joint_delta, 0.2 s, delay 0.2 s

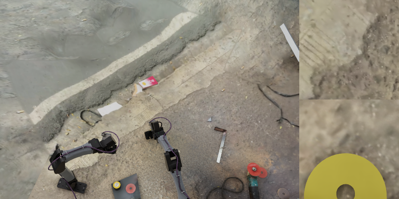R joints 33 152 128 -29 1 -1, 545 -56 1, 51 31 -80, 54 -84 2, 93. L joints -46 84 69 -56 -24 -47, 269 214 156, 51 6 -86, 9 -100 -1, 92. Camera -558 -292 1995, 57 14 -81, 24 -97 0

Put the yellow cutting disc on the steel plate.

R500497479519498497501 L500500500500500500501
